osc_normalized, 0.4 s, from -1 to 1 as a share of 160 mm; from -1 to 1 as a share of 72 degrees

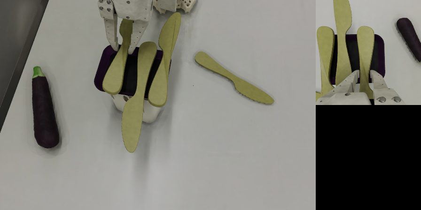R 217 -94 154, 33 -14 -93, -23 -97 6, 15. Camera 479 -40 495, -43 0 -90, 2 100 -1

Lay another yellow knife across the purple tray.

[0.004, 0.001, 0.001, 0.000, 0.001, 0.008, 1.00]
